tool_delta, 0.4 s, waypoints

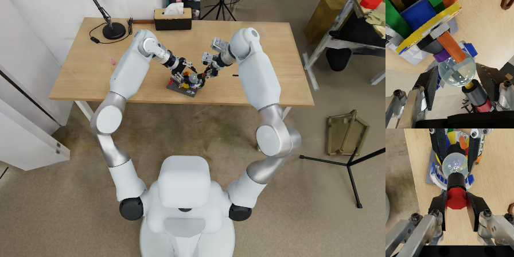R 64 741 693, -41 86 30, 24 -22 95, 24. L 9 785 718, 67 74 5, 55 -54 64, 50. Camera 877, 1 88 48, 100 -1 0

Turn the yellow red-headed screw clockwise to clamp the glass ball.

R499502501500500501513 L500501500500500500487
